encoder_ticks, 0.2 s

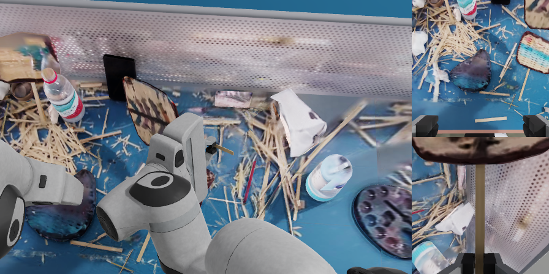R joints 36 12 13 -127 -74 107 63, 464 -19 247, 67 -60 -44, 60 9 79, 8. L joints 0 -39 0 -159 0 120 45, 327 302 304, 1 -1 -100, 0 -100 1, 78. Camera 144 -29 1252, 32 2 -95, 6 -100 0
2458,2183,2199,606,1211,3261,2767,8,2042,1600,2049,236,2045,3417,2559,78

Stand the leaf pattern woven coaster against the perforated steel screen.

2451,2178,2176,578,992,3288,2625,0,2042,1600,2049,236,2045,3417,2559,78
